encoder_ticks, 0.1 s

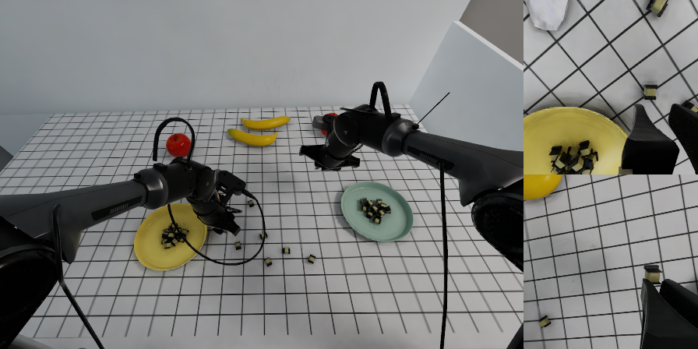R joints 24 114 -89 -4 47 37, 447 -111 99, 40 11 -91, -15 -97 -19, 12. L joints -27 101 -59 1 46 11, 303 148 44, 13 -9 -99, -61 -79 0, 29. Camera 28 33 583, 63 2 -78, 0 -100 -3
2321,3342,1035,1997,2580,2472,12,1737,3196,1373,2062,2566,2169,29

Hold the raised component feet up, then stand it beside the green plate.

2309,3434,994,1986,2710,2486,0,1737,3236,1393,2057,2511,2189,30
